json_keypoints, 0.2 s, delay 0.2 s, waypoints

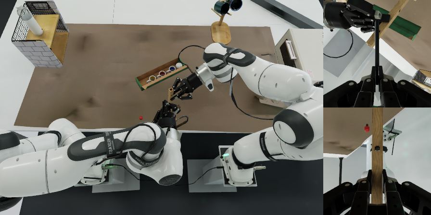R 247 -25 190, -44 80 -41, -88 -48 1, 19. L 151 9 317, 92 4 -39, -28 75 -59, 7. Camera -203 21 1079, 40 0 -92, 1 -100 0
{"right": {"points": [299.8, -120.9, 239.1, 263.5, -16.0, 189.7, 229.8, -34.6, 189.9]}, "left": {"points": [40.4, 3.7, 364.0, 146.9, 19.0, 309.3, 154.6, -1.4, 325.2]}}

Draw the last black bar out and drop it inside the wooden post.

{"right": {"points": [297.1, -120.7, 237.5, 252.5, -20.9, 186.9, 234.7, -30.9, 187.0]}, "left": {"points": [53.1, -30.0, 412.9, 160.1, -15.3, 359.6, 164.7, -33.4, 367.8]}}
